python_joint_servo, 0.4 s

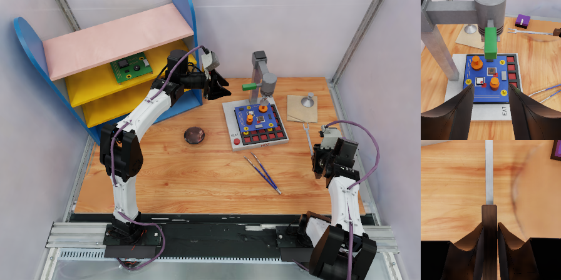R joints -21 53 31 -23 -14 -14, 251 -364 101, 72 0 -70, -1 -100 0, 16. L joints -23 115 105 -8 56 15, 448 -32 294, 17 -97 -18, -98 -17 0, 41. Camera -180 -12 966, 52 4 -85, 2 -100 -4
right.servo_j([-0.367, 0.930, 0.539, -0.404, -0.253, -0.248])
right.gripper.move(0.016)
left.servo_j([-0.406, 2.000, 1.835, -0.132, 0.974, 0.254])
left.gripper.move(0.041)

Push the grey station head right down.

right.servo_j([-0.665, 1.095, 0.476, -0.272, -0.387, -0.453])
right.gripper.move(0.000)
